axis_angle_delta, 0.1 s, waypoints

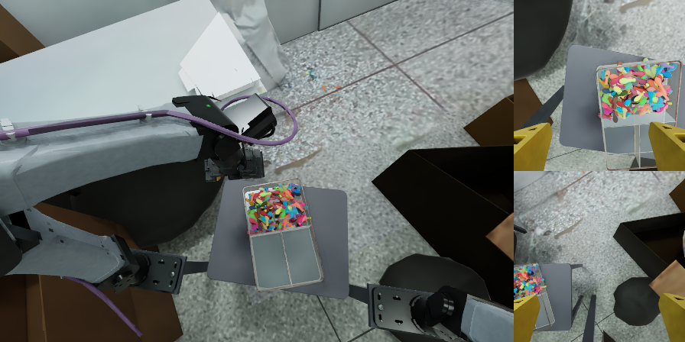R 277 -355 317, 49 -2 -87, 0 -100 2, 93. L 247 109 62, 15 3 -99, 19 -98 0, 75. Camera 51 0 561, 37 11 -92, 13 -99 -7

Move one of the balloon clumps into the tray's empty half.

left position: -0.8 -3.0 -2.7; rotation: -0.18 0.76 0.63 3.8
